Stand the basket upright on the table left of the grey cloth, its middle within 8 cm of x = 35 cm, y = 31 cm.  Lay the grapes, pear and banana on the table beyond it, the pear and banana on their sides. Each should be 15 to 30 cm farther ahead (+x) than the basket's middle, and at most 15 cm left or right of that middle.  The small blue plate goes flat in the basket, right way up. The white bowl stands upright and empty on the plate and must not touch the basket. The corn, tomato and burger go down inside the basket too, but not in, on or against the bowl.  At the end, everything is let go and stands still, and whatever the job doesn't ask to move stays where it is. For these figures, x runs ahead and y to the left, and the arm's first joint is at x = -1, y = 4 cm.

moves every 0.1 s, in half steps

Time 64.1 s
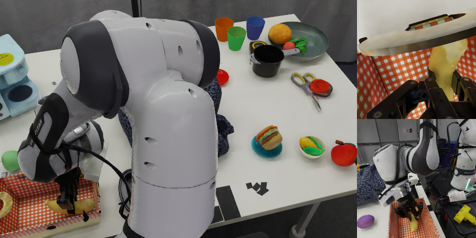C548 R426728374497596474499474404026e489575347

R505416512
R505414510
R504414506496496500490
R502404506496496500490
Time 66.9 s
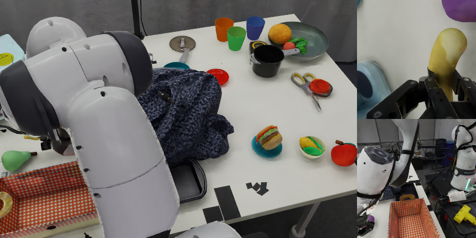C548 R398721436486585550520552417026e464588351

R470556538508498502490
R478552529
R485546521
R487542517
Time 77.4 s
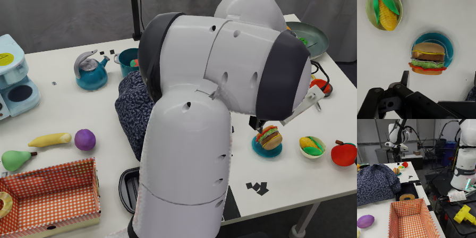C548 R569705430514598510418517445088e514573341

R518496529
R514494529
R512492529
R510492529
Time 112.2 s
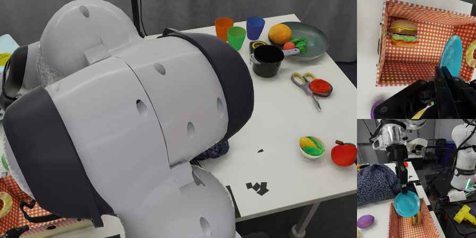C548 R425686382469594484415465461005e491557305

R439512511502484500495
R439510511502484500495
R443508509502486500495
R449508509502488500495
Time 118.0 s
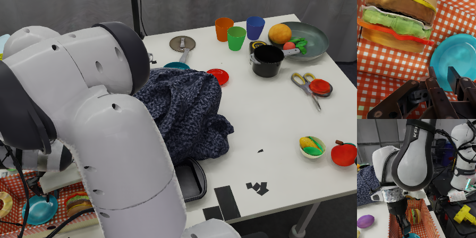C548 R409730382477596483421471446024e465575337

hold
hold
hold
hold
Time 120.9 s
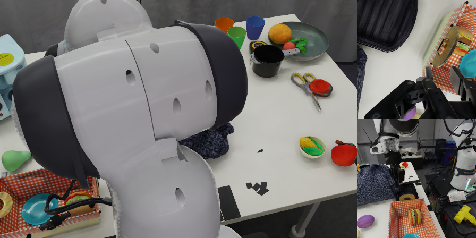C548 R449695394480597487427477436031e490558313

R602462506500490494500
R602462506500490494506
R602462506500488494506
R604462506500488494505
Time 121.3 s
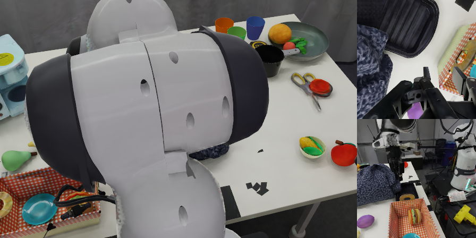C548 R463691397482598488429479432037e494558310

R604464506498488494500
R604466506498490494500
R604468510500490494500
R603470514500490494500
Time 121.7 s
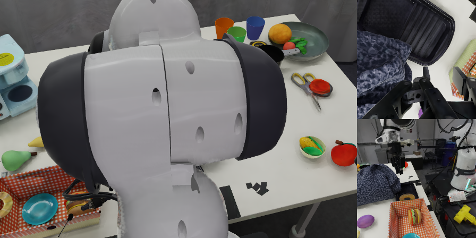C548 R477688399484598489432481429038e497557308

R603472516500488494500
R603478516498488494500
R605482516498488496500
R605488518498490496500
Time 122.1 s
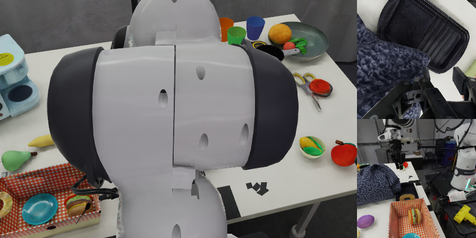C548 R491687402485598491435483426038e499557308

R607494520498490494500
R607504520498490494500
R607510522498488494500
R607514524498488492500
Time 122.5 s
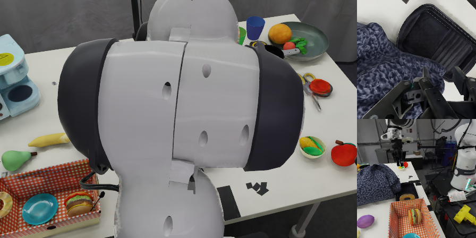C548 R505687404485599493438485423038e501558310

R609516526498488492500
R609518528498490492505
R610520530500490492505
R610520532500490492500
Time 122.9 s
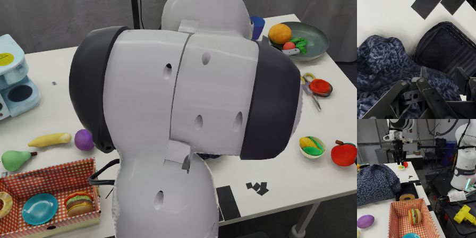C548 R519690407487599493442487420043e502559315

R610520534500490494500
R608520536500490494500
R606522536502492496500
R604522538502492496500
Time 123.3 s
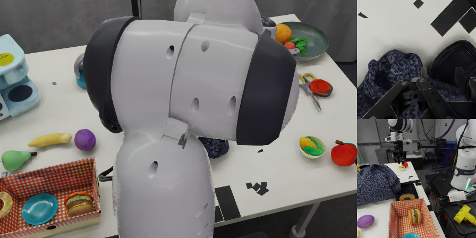C548 R533693410489599494446489417043e503561322

R604522536502492496500
R606522536502492496500
R606520538502492496500
R606520538502490496500
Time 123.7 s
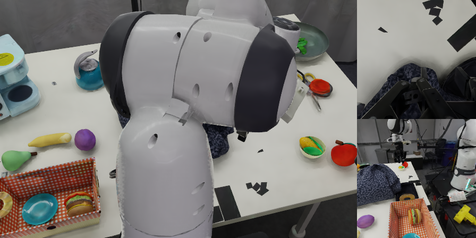C548 R547696413490599495449491414043e505564330

R606522538502490496500
R606522536502490496500
R606522536502492496500
R604522536502492496500
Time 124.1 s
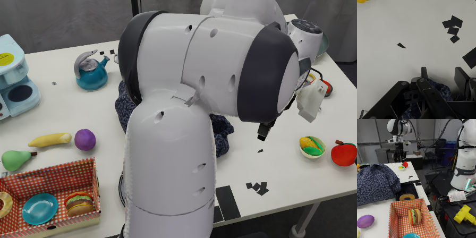C548 R562699416491600497453493412043e509569337

R604520536502492496500
R602520538502490498500
R600520538502490498500
R600522538502490500500
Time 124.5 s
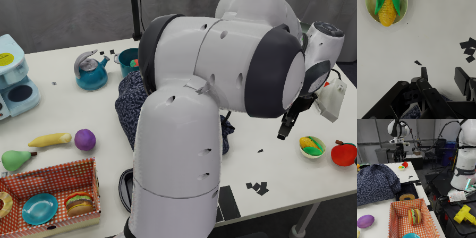C548 R577702420493600500456497410043e513574343

R598522536500490500500
R596522535500490502500
R592520535500490502500
R566514530500494502500
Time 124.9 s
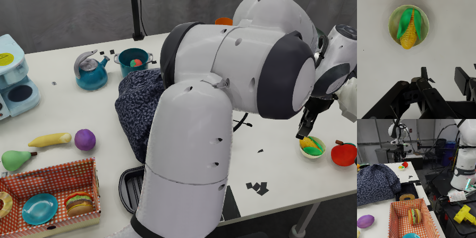C548 R591705423495600502460499408043e520581349

R559512527498494502500
R549510527498494502500
R547508527500494504500e539538518
R541506522500494504500e537534514
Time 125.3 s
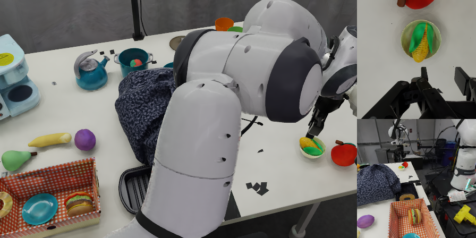C548 R598707425495600502462500407043e524585352

R537506518498496504500
R531504514
R525502513498496502500
R521502513498494502500
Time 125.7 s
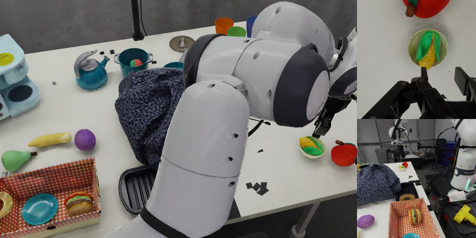C548 R603708426495600503463501407043e527588352

R515500511498496502500
R515500511
R516500509
R514500509496496504500
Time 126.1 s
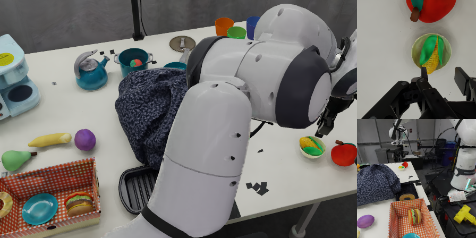C548 R605708427495600503464502407043e528590353

R510500509496496504500
R506498506
R504498506
R502498504
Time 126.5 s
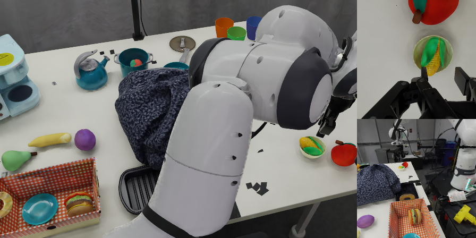C548 R606709428495600503465501406043e529591354

R500496504
R502498504
hold
hold
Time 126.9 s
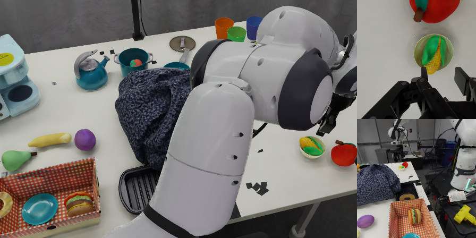C548 R606708428493600502465500406043e530592354

hold
hold
hold
hold
R500498496
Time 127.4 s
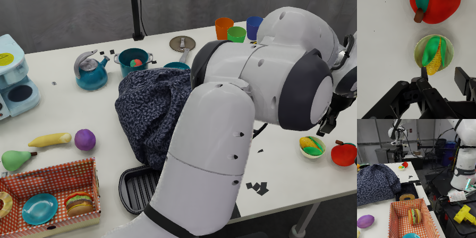C548 R606709428494600502465499406043e530592354

hold
hold
hold
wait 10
R494518500502508500500
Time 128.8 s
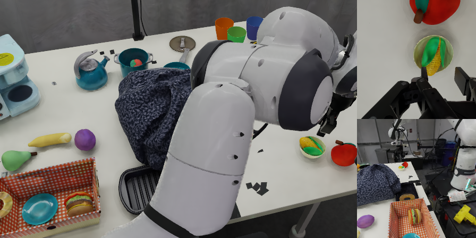C548 R606709428494600501466499406043e530592354

R490538501502512500500
R488560503502516500500
R490576507502516498500
R493582512504512498500
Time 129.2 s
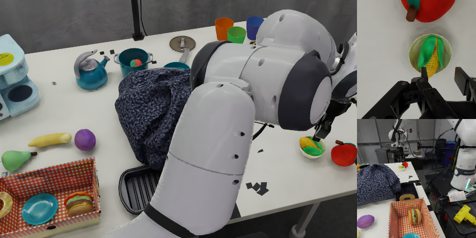C548 R604715427493600500461498408043e530593355

R497580514504510498500
R501566514504508498500
R505554514504506498500
R507546516506506498500
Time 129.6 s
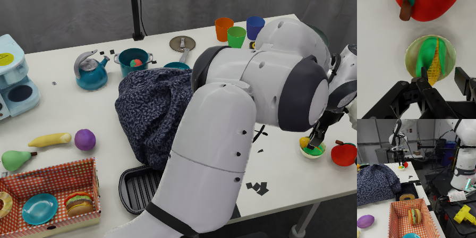C548 R602723427493600500460497409043e531597357

R509540517506506498500
R509536517506504498500
R509530517506504498500
R509530519506504498500
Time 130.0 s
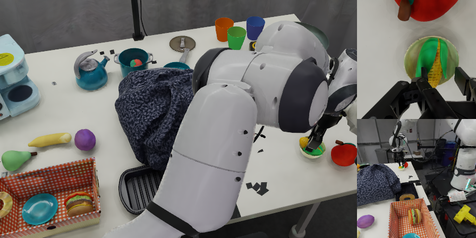C548 R602726427493600500459497409043e531598358

R509534517506504498500
R509538515504504498500
R509540513
R509536513
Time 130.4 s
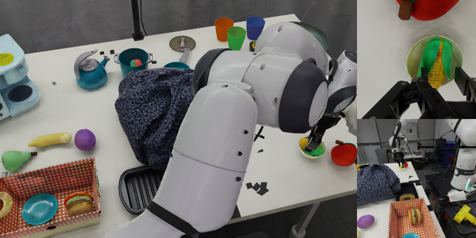C548 R602727427493600500459497409043e531599358

R511532513
R513524517506504498500
R513518519506504498500
R513516519506502498500
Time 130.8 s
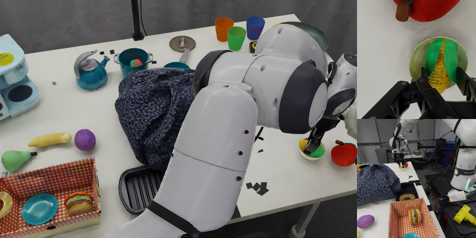C548 R602729427493600501458498409043e532600359

R511516515
R507512510502500498460
R506508506502500498460
R502502504502498500460
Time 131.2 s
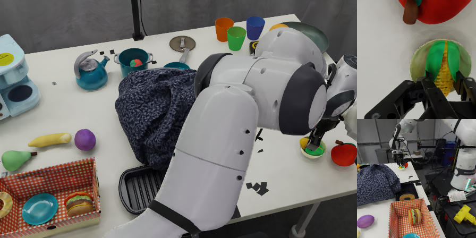C548 R603731429494600502457500410032e532602360

R500500500500498500468
R498500498500498500469
R498500496500498500469
R498500496
